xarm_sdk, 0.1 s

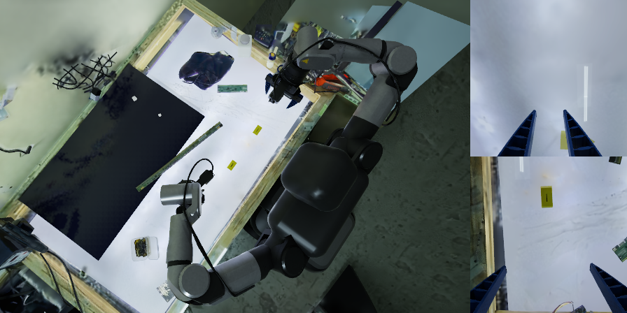R 301 -278 130, 0 30 -95, 100 0 0, 100. L 356 244 40, 3 0 -100, -100 9 -3, 32. Camera 225 126 1114, 8 -11 -99, -81 -59 0
right.set_servo_cartesian([300.9, -278.4, 130.5, -179.9, -17.3, 89.9])
right.set_gripper_position(846)
left.set_servo_cartesian([355.8, 243.6, 39.7, -178.5, 0.0, -95.0])
left.set_gripper_position(272)

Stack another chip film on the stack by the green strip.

right.set_servo_cartesian([300.9, -278.4, 130.5, -180.0, -17.3, 89.9])
right.set_gripper_position(850)
left.set_servo_cartesian([342.0, 302.5, 31.9, -179.9, 0.1, -95.6])
left.set_gripper_position(261)
